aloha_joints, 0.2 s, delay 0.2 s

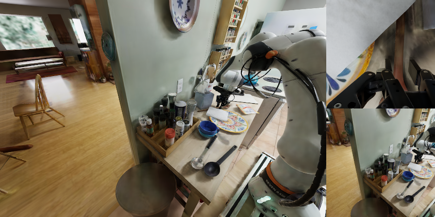R joints -23 38 -23 -100 32 127 46, 486 -409 14, 5 19 -98, 94 -35 -2, 32. Camera 107 482 568, 67 -48 -57, -59 -81 0
[-0.401, 0.672, -0.395, -1.749, 0.560, 2.217, 0.808, 0.36]

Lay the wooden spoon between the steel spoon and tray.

[-0.408, 0.653, -0.387, -1.775, 0.579, 2.232, 0.785, 0.00]
